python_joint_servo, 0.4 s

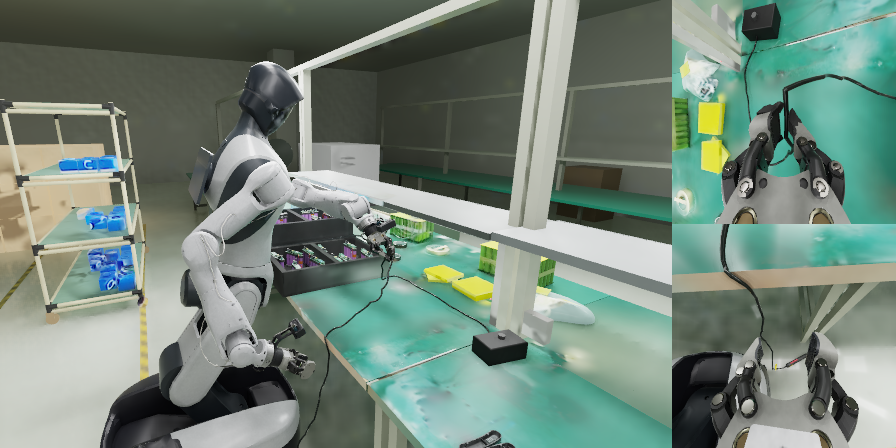R joints -137 -85 112 -74 -88 -21 -43, 56 -388 -32, 88 -4 -47, -4 -100 0, 63. L joints 17 -102 -10 -58 51 -20 -35, 435 -288 243, 23 -70 -67, -95 -1 -31, 6. Camera -332 -1364 714, 43 87 -25, 89 -45 0
right.servo_j([-2.396, -1.477, 1.948, -1.286, -1.543, -0.361, -0.749])
right.gripper.move(0.063)
left.servo_j([0.304, -1.785, -0.182, -1.009, 0.888, -0.346, -0.612])
left.gripper.move(0.006)

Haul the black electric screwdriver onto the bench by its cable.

right.servo_j([-2.189, -1.466, 1.853, -1.093, -1.630, -0.297, -0.793])
right.gripper.move(0.049)
left.gripper.move(0.000)
